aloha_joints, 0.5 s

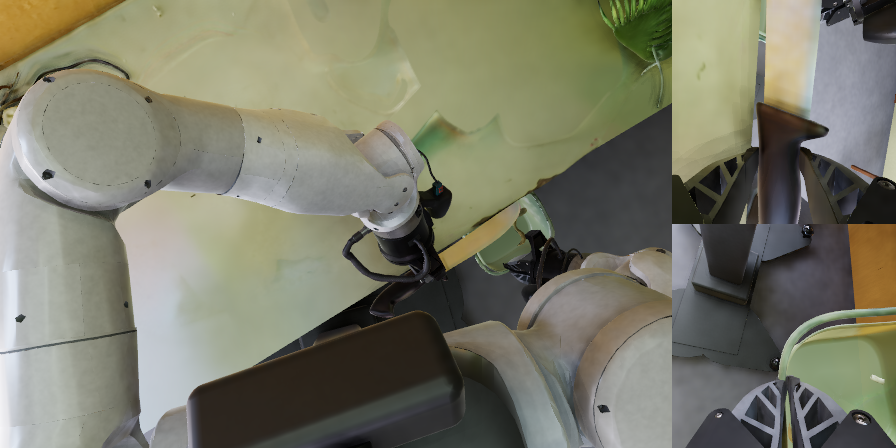R joints -159 -61 114 -109 -52 -32 29, 67 -339 -100, 29 33 -90, 93 14 35, 2. L joints -3 -102 40 -92 -134 39 -1, 110 -158 23, -52 -21 -83, -79 -25 56, 29. Camera 105 -20 812, 15 -5 -99, -33 -95 0
[-0.048, -1.779, 0.697, -1.611, -2.344, 0.675, -0.026, 0.35, -2.775, -1.061, 1.997, -1.901, -0.909, -0.556, 0.507, 0.03]

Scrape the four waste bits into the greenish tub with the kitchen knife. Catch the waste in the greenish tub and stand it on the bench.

[-0.084, -1.759, 0.608, -1.701, -2.437, 0.701, 0.085, 0.00, -2.775, -1.061, 1.997, -1.901, -0.909, -0.556, 0.507, 0.00]
